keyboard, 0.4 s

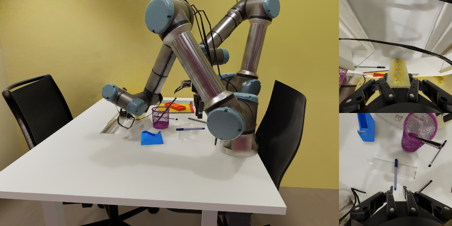R 141 372 1165, 1 100 1, -14 0 99, 34. L -160 391 1318, 31 50 81, -93 0 36, 67. Camera 443, 0 30 96, 100 0 0

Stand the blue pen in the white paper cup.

R> f1 w1 L> x40
